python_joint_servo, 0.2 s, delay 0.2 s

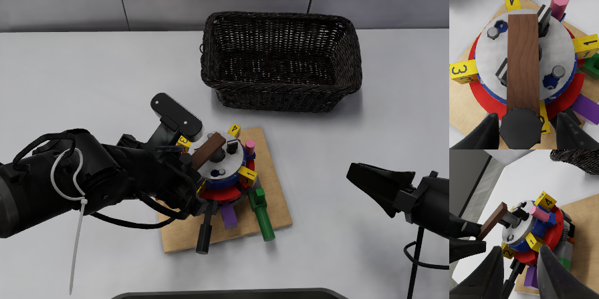R joints -14 63 -18 91 64 -77, 235 -173 207, 58 77 -26, 40 -54 -74, 24. L joints -44 82 -51 6 31 -3, 261 56 156, 41 -38 -83, -68 -73 0, 35. Camera -9 9 698, 50 -1 -87, -1 -100 1
right.servo_j([-0.250, 1.092, -0.312, 1.596, 1.115, -1.339])
right.gripper.move(0.024)
left.servo_j([-0.771, 1.427, -0.889, 0.113, 0.533, -0.048])
left.gripper.move(0.035)

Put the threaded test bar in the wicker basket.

left.servo_j([-0.780, 1.434, -0.895, 0.142, 0.523, -0.084])
left.gripper.move(0.036)
